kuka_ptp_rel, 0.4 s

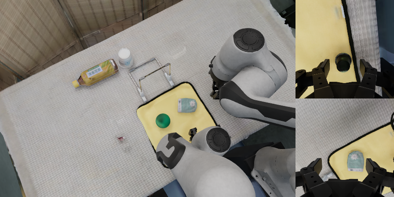R joints 12 -17 4 -156 2 139 87, 375 -143 189, 0 -1 -100, -89 45 0, 78. L joints -27 4 -21 -168 13 172 -9, 197 -5 38, 0 0 -100, -99 12 0, 54. Camera 233 195 1018, 23 -12 -97, -44 -90 0

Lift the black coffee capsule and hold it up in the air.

R: GRIP(77.9)
L: PTP_REL {A1 -0.31, A2 0.11, A3 0.38, A4 0.09, A5 -0.15, A6 -0.05, A7 -0.06}
L: GRIP(13.9)
